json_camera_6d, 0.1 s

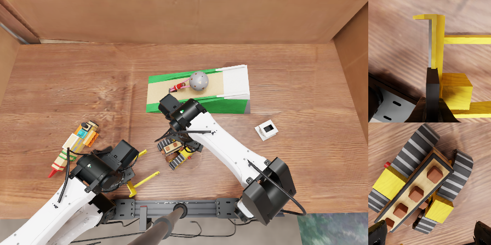R 7 67 736, -1 35 94, 93 35 -12, 71. L -215 187 715, -5 28 96, 84 -51 19, 8. Camera 850, 0 -33 -95
{"right": {"position": [0.007, 0.067, 0.736], "rotation": [0.369, -0.869, 0.331, 0.929, 0.349, -0.119], "gripper": 0.071}, "left": {"position": [-0.215, 0.187, 0.715], "rotation": [-0.542, -0.814, 0.208, 0.839, -0.510, 0.192], "gripper": 0.008}}

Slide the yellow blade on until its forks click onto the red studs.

{"right": {"position": [0.007, 0.062, 0.723], "rotation": [0.124, -0.944, 0.307, 0.992, 0.124, -0.019], "gripper": 0.072}, "left": {"position": [-0.215, 0.187, 0.715], "rotation": [-0.541, -0.815, 0.208, 0.840, -0.508, 0.191], "gripper": 0.000}}
